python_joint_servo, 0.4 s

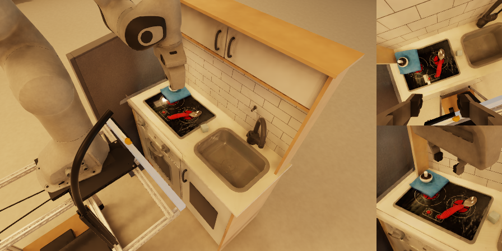R joints -4 -13 2 -167 1 154 61, 342 -14 202, 1 0 -100, -33 -94 0, 49. Camera -4 -538 687, 41 51 -76, 78 -63 0
arm.servo_j([-0.069, -0.224, 0.032, -2.909, 0.021, 2.690, 1.068])
arm.gripper.move(0.049)

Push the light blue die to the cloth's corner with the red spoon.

arm.servo_j([-0.087, 0.083, 0.037, -2.876, -0.009, 2.956, 1.219])
arm.gripper.move(0.046)
